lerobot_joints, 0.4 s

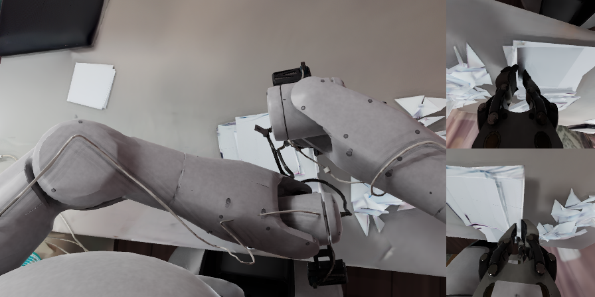R joints -29 -44 11 -107 -23 49 80, 330 -168 96, 0 0 -100, 22 -98 0, 9. L joints 14 -117 32 -67 62 -50 -35, 183 -181 33, 1 -6 -100, -23 97 -6, 8. Camera 194 -182 856, 14 24 -96, 9 -97 -23
{"right_j1.pos": -29.4, "right_j2.pos": -44.2, "right_j3.pos": 11.3, "right_j4.pos": -107.0, "right_j5.pos": -23.3, "right_j6.pos": 48.9, "right_j7.pos": 79.6, "right_grip.pos": 7, "left_j1.pos": 13.8, "left_j2.pos": -117.0, "left_j3.pos": 31.9, "left_j4.pos": -66.9, "left_j5.pos": 61.8, "left_j6.pos": -50.0, "left_j7.pos": -35.5, "left_grip.pos": 6}

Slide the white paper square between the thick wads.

{"right_j1.pos": -29.4, "right_j2.pos": -44.2, "right_j3.pos": 11.3, "right_j4.pos": -107.0, "right_j5.pos": -23.3, "right_j6.pos": 48.9, "right_j7.pos": 79.6, "right_grip.pos": 0, "left_j1.pos": 13.7, "left_j2.pos": -117.0, "left_j3.pos": 31.9, "left_j4.pos": -66.8, "left_j5.pos": 61.9, "left_j6.pos": -50.1, "left_j7.pos": -35.3, "left_grip.pos": 19}
